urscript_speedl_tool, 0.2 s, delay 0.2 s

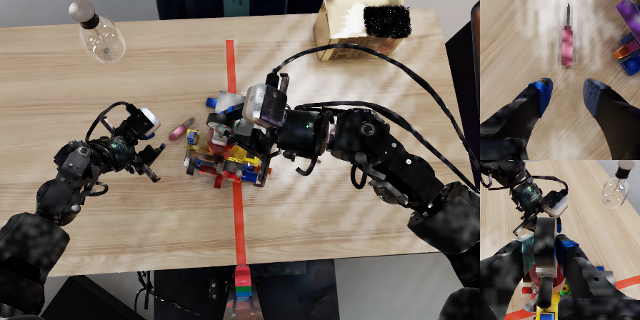R -25 481 165, -89 38 23, 25 -1 97, 14. L -172 697 199, 43 80 43, 67 3 -74, 29. Camera 750, 1 98 22, 100 -1 0

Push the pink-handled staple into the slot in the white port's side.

speedl(in_tool([-0.016, -0.008, 0.012, 0.01, 0.00, 0.01]), a=5) # right
rq_move(255) # right
speedl(in_tool([0.000, 0.000, 0.000, 0.00, 0.00, 0.00]), a=5) # left
rq_move(176) # left
